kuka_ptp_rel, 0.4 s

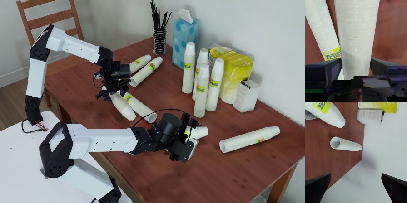R joints -16 59 36 -3 -11 80, 346 -351 210, 90 -1 -44, 44 4 90, 80. L joints -39 108 83 -59 -12 -120, 318 103 93, 19 10 -98, -97 13 -18, 50. Camera -237 -854 988, 48 60 -64, 78 -62 0

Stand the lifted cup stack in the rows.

R: GRIP(79.8)
L: PTP_REL {A1 3.89, A2 -1.55, A3 4.43, A4 1.75, A5 11.57, A6 14.86}
L: GRIP(28.5)
